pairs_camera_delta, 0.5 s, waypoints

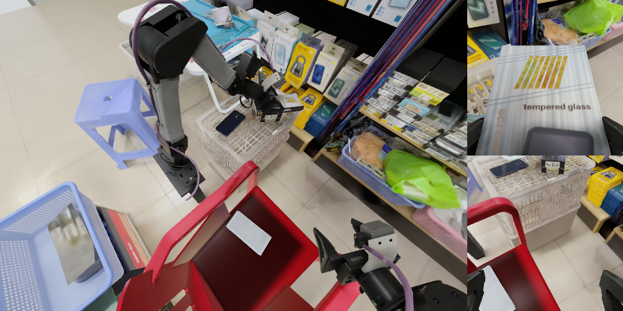R 235 168 383, -18 -53 83, 98 -19 9, 88. L 176 -212 666, 88 21 42, 10 79 -60, 80. Camera 1044, 0 -47 -88

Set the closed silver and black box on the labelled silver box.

R: position x=+0 y=+0 z=+0 rotation rx=-0.1 ry=+0.0 rz=+0.0 grip=+1 | L: position x=-7 y=-57 z=+52 rotation rx=+4.1 ry=-12.1 rz=-13.1 grip=-4
